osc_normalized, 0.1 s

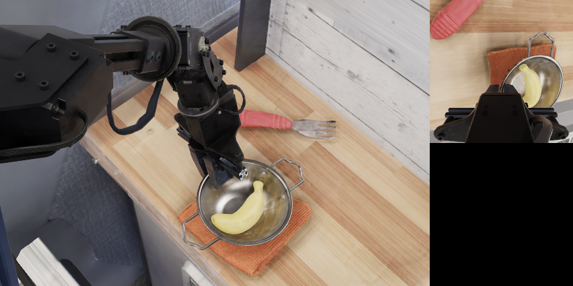R 254 76 42, 0 -28 -96, 2 -96 28, 6. Camera 36 -176 605, 36 42 -84, 76 -65 0

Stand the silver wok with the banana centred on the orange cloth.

[-0.001, 0.001, -0.018, 0.000, 0.000, 0.000, 1.00]
